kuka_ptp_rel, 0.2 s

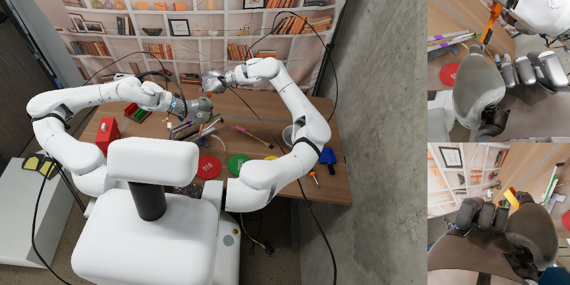R joints 18 -50 -56 -96 -64 60 1, 592 -39 346, 71 7 -70, -7 -98 -16, 17, tips -60 -153 228, -58 -180 229, -31 -148 132, -10 -150 128, 9 -157 121. L joints -32 61 77 -138 61 -36 -17, 454 -27 349, 88 -5 -47, -8 -100 -5, 34, tips -60 149 218, -60 195 219, -28 156 122, -8 158 118, 12 163 109. Camera -287 -155 1106, 61 7 -79, 11 -99 0

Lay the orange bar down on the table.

R: GRIP(0.0)
L: PTP_REL {A1 0.33, A2 -0.54, A3 0.33, A4 1.39, A5 1.35, A6 -0.24, A7 1.21}
L: GRIP(32.9)
